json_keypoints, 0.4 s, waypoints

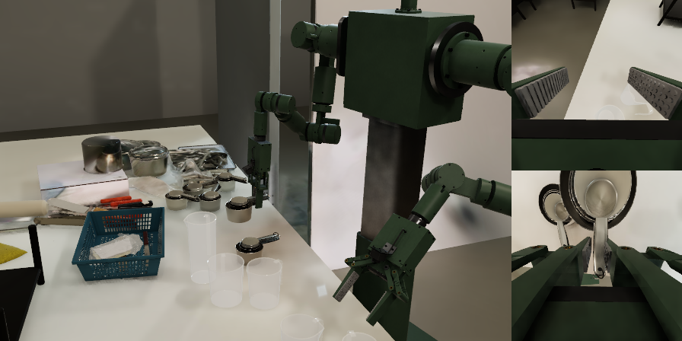R 348 -310 150, 5 0 -100, -12 -99 0, 18. L 584 421 239, 74 2 -68, 1 -100 -1, 85. Base. Camera 1219 1085 862, -50 -80 -34, -85 53 0
{"right": {"points": [342.2, -309.4, 269.9, 350.0, -290.9, 150.1, 345.5, -328.3, 149.9]}, "left": {"points": [496.1, 419.6, 320.2, 585.0, 368.8, 238.4, 583.9, 474.0, 239.5]}, "base": [0.0, 0.0, 0.000]}

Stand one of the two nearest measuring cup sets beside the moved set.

{"right": {"points": [342.6, -308.2, 220.5, 350.0, -299.2, 100.6, 347.7, -319.1, 100.6]}, "left": {"points": [496.2, 419.7, 320.1, 585.0, 368.9, 238.2, 583.9, 474.1, 239.4]}}
